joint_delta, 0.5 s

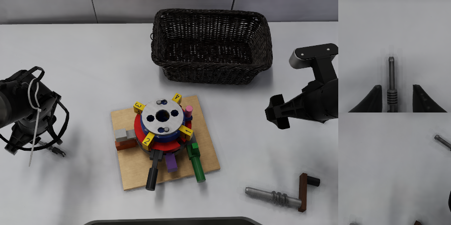R joints 15 75 -55 0 50 3, 294 -235 179, 38 12 -92, 23 -97 -3, 99. L joints -16 95 -50 28 46 -94, 305 291 69, 19 32 -93, 88 -48 2, 24. Camera -9 9 698, 50 -1 -87, -1 -100 1

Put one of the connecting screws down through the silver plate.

R498495501504496473501 L500508502509507492501
